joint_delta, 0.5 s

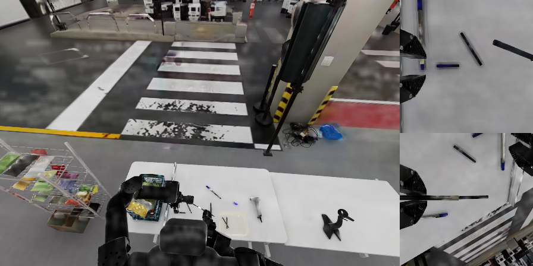R joints -6 -39 63 -119 4 50 -31, 379 -87 107, 85 16 -49, 50 -50 70, 8. L joints -88 26 -119 -97 50 56 -22, 401 124 87, 0 -1 -100, -100 2 0, 26. Camera -56 -59 1377, 70 3 -72, 5 -100 1

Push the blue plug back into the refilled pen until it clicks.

R565513414513417394471492 L542472499559491485511501
